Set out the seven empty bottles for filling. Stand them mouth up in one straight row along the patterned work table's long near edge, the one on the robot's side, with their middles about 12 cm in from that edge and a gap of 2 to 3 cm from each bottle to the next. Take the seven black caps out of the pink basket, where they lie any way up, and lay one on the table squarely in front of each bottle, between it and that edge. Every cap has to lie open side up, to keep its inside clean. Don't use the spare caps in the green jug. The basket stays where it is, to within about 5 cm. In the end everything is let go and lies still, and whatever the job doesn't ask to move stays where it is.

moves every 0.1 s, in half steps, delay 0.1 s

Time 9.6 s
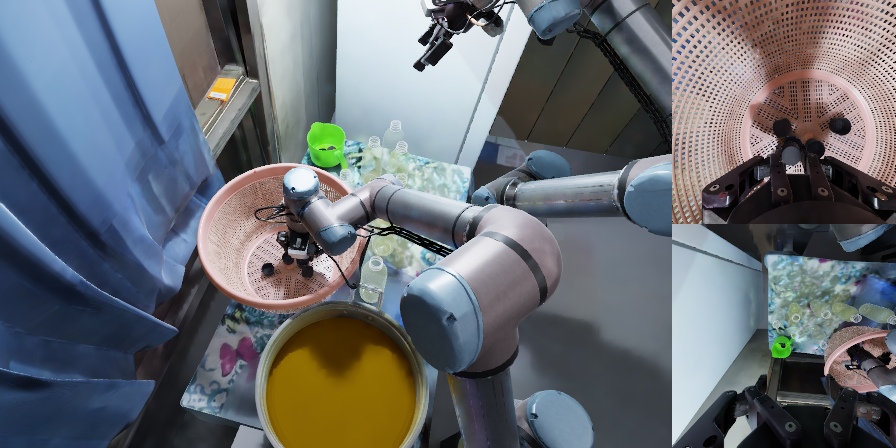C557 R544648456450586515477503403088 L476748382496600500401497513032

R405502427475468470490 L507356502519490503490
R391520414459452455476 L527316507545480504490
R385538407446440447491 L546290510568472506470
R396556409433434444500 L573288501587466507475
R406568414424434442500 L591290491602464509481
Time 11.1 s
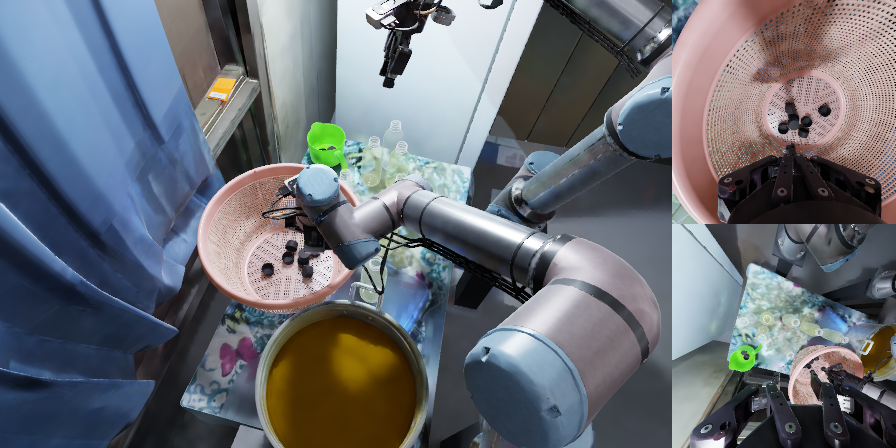C557 R527652442474594480503480402050 L482718384491595529400491498000

hold
L488496493493504498500
L477492486489506497500
L463528487469518492540
L452564493451530489540
L456592500445540488540
L462608504443546489540
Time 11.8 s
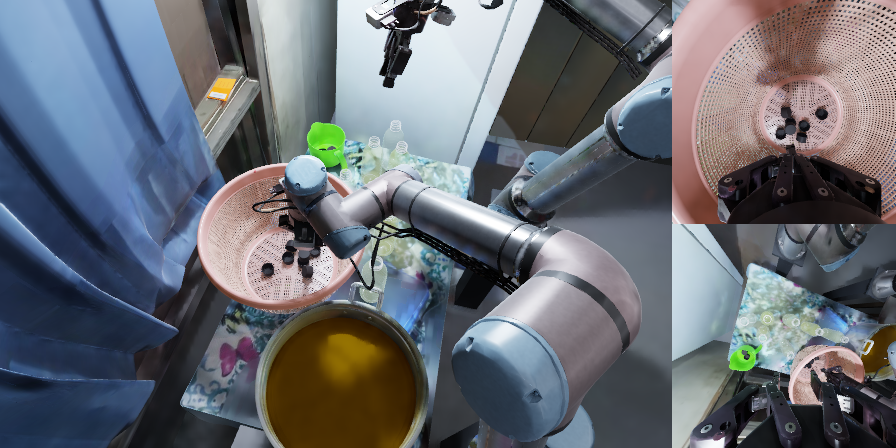C557 R527652443474594480503480402050 L478721383495598519400494505005

L474598503454540490536
L486584502465534493522
L492558500478522496508
L498536499489514497506
L500520500493506498500
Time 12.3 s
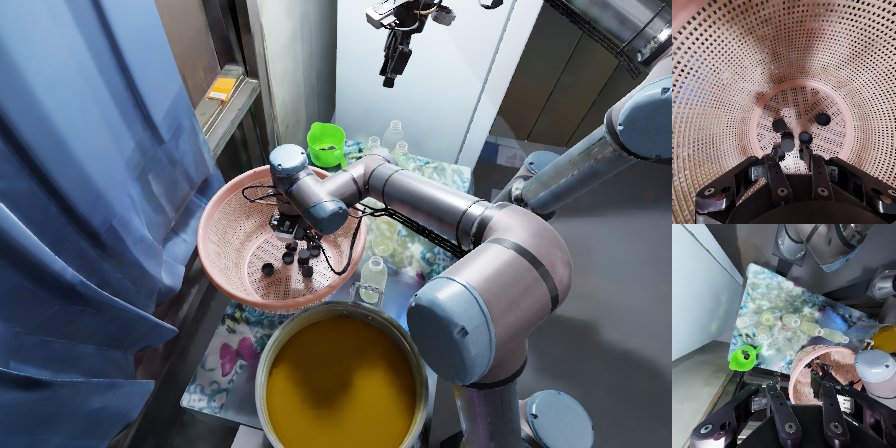C557 R527652443474594480503480402050 L474735383501600496403502526046

L500510500
L500504500
hold
hold
hold
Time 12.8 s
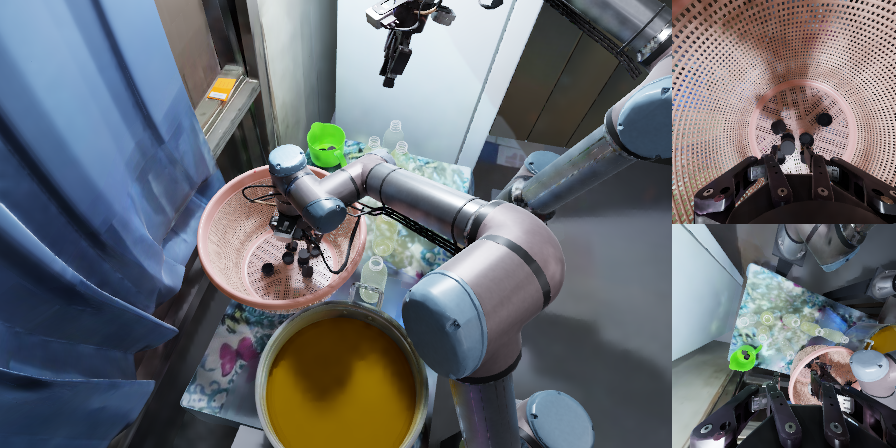C557 R527652443474594480503480402050 L474736383502600494404503527046

hold
L507518504505500503500
L512534507507500504500
L512560507512498505500
L510578506512498507500
L507576504510498506500
L504570501507498504500
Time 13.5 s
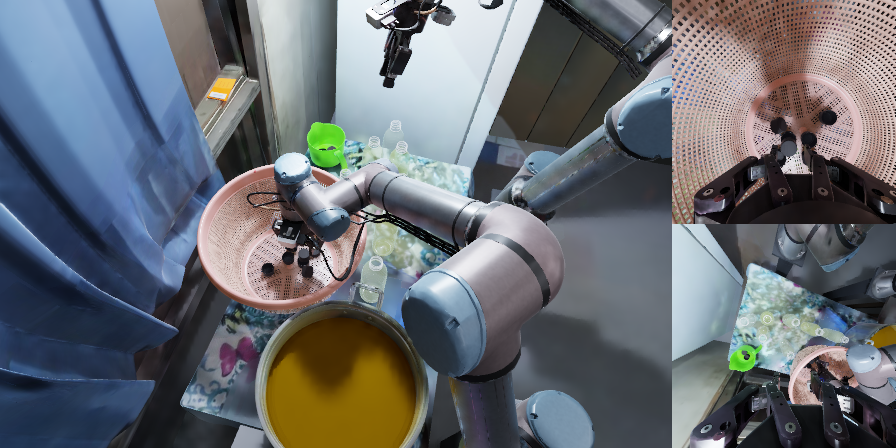C557 R527652443474594480503480402050 L475743384499600499403500526046

L504548499
L502530499
L502516499502500499460
L502506499500500500460
L502502499500500500460
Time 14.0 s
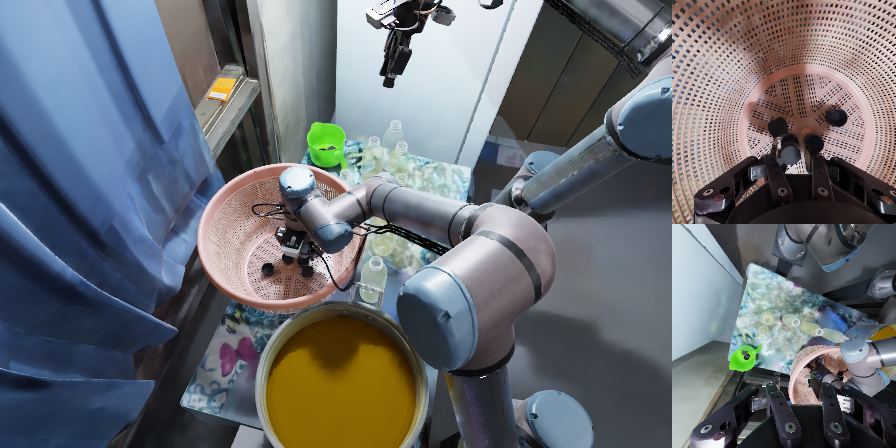C557 R527652443474594480503480402050 L476749384498600500403498526046

hold
L502502499500500500464
L502502499500500500468
L501502498500500500468
R488484495 L501480498500500500468
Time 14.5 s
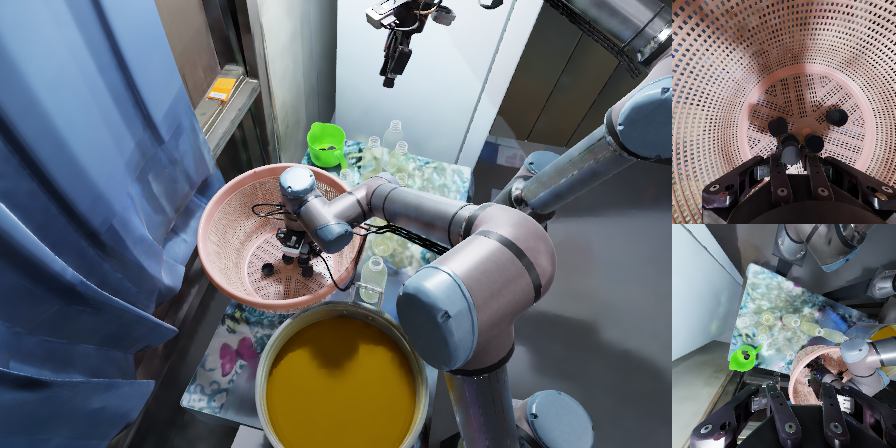C557 R527652443474594480503480402050 L476749384498600500403498526032

R478470487 L501460498
R444470464481486491500 L506406500511496501490
R415474441460474482500 L509354504523492502490
R407506426436462472500 L533316505551484503490
R407534420418454467500 L551290504572476505490
R422558422407452464500 L576290498593470505490
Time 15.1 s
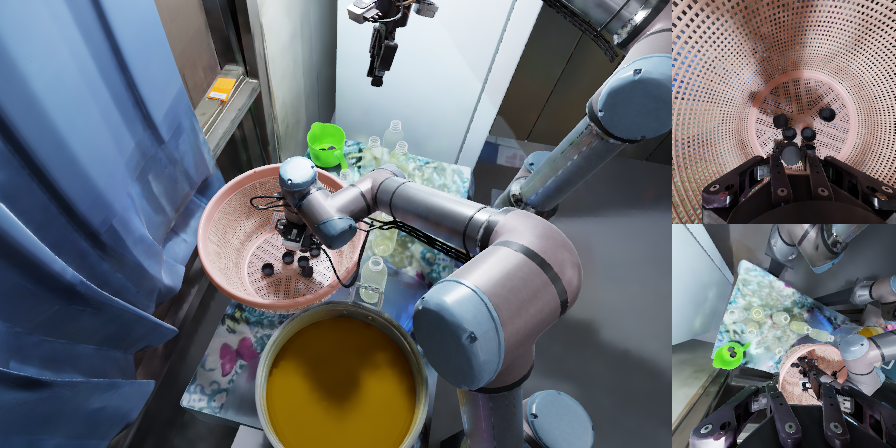C557 R517650436485591461512462408050 L478731385497599513402495521032

R434570425398452462500 L592294489605466506490
R449574427394456463500 L604304477613464504490
R460574430390458462500 L612310469617464503490
R470572429390464462500 L620312462619466502490
R478568429390468462500 L626310461620468500490
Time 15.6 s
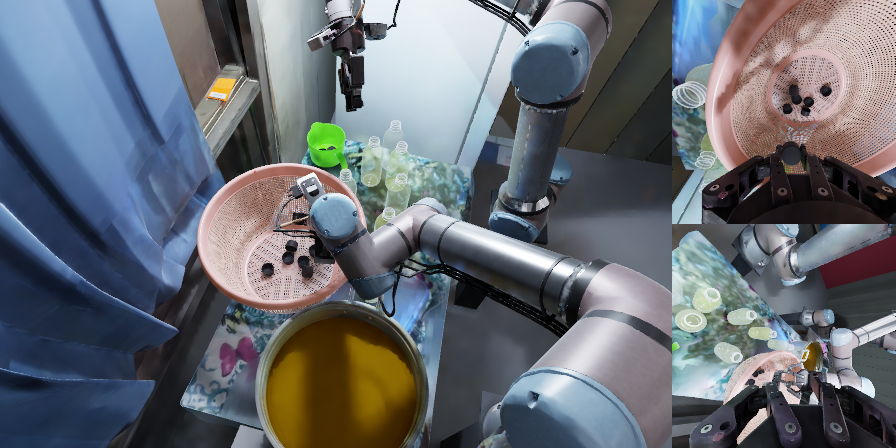C557 R508661424516557419518418445050 L492702383487577562401487496032

R487562425392472464500 L631308478616472499490
R495558421394476463500 L637306499612476498490
R505540420404480467500 L619332533595482497490
R510524418412484468500 L600358561578486497490
R516510429431488476500 L566402567557492497490
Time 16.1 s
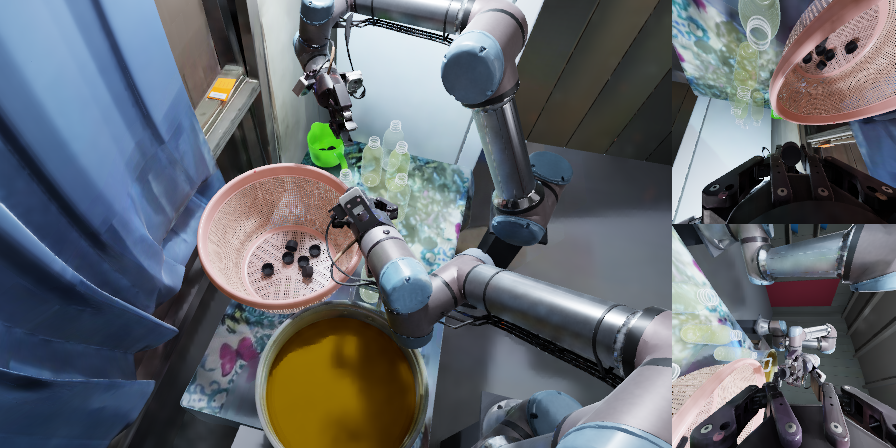C557 R508670413534504406505400498050 L510675384476533591403495477032

R516500439447492480500 L540440568539494498490
R512496459465494487500 L520468548524496497490
R508496475481496491500 L509484533514498498490
R504498486490498494500 L505490517508498500490
R502500493 L502494508
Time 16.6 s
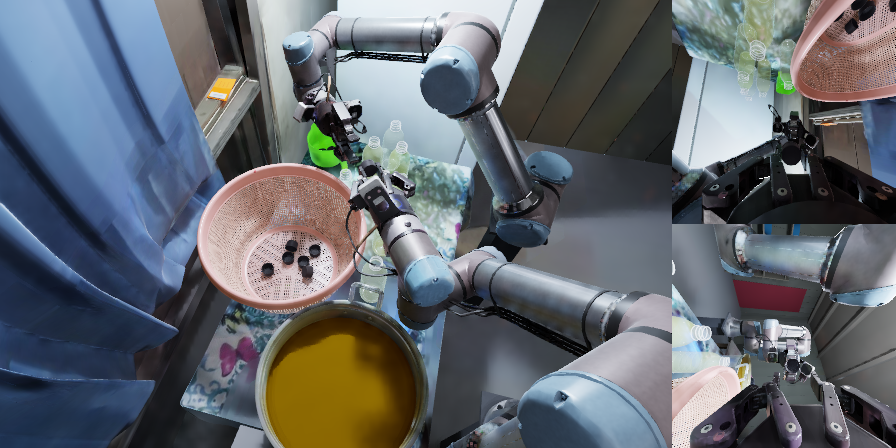C557 R509670405537480409497402520050 L515667392474518595404500474032

R503500495 L501496504
hold
hold
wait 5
R510496483498498499500
R521494465495498497500
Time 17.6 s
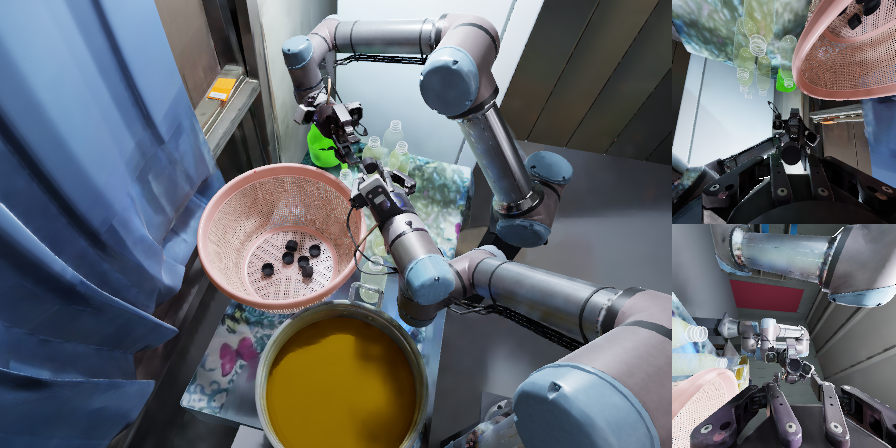C557 R510670405537479409496402521050 L515667393474516595404500473032

R532484437493496496500
R543478415493496496500
R540478418495496495500
R534480428
R523486450
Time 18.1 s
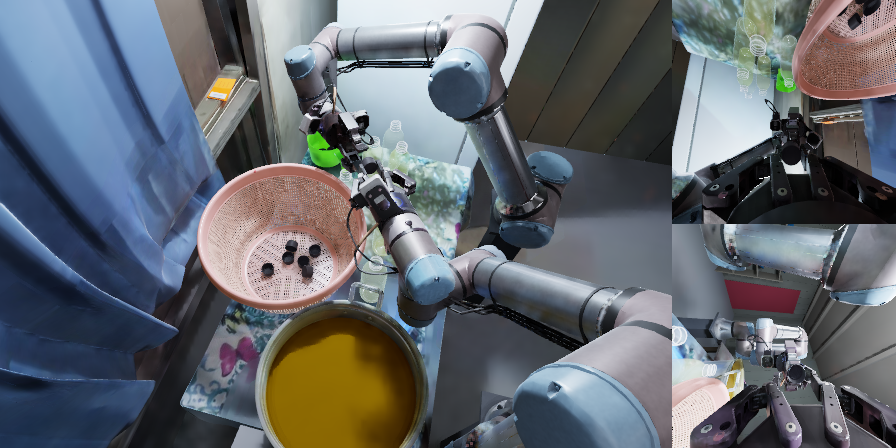C557 R515667395538475411493403524050 L515667393474516595404500473032

R514490469
R508496483500500500460
R503498495500500500460
R502500499501500502460
hold
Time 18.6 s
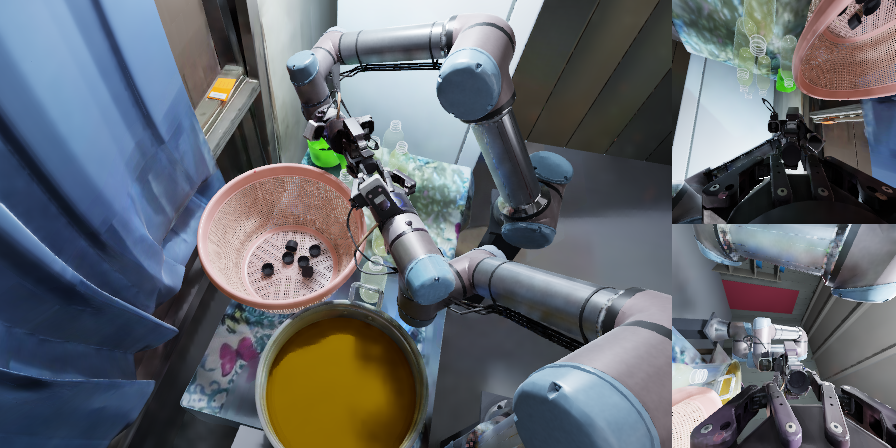C557 R516666391538475411492403524037 L515667393474517595404500473032

R500500500501500502463
R500502500501500502468
R500502500500500500468
R500502500500500500468 L499498498500500500520
L499498498500500500520
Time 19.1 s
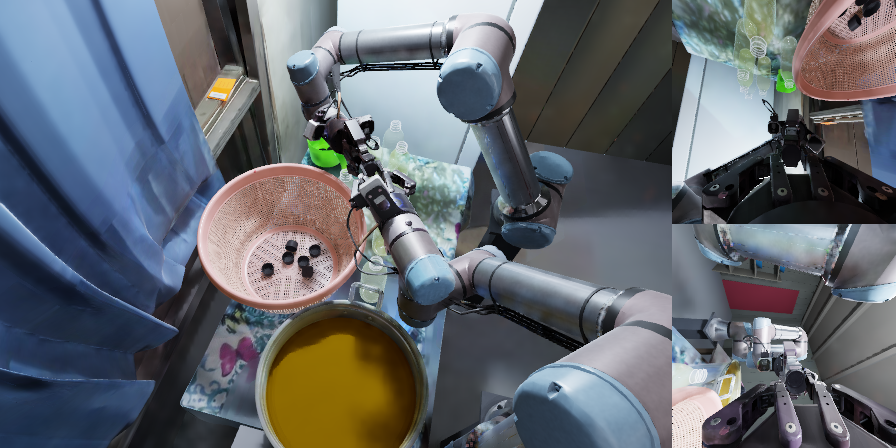C557 R517666391538475411493403524033 L515667393474517595404500473032

L501498498500500500520
L501496496500500500520
R493506519 L504494478500500500520
R485512537 L508492462500500500505
R504540576515496502490 L506484415496496495500
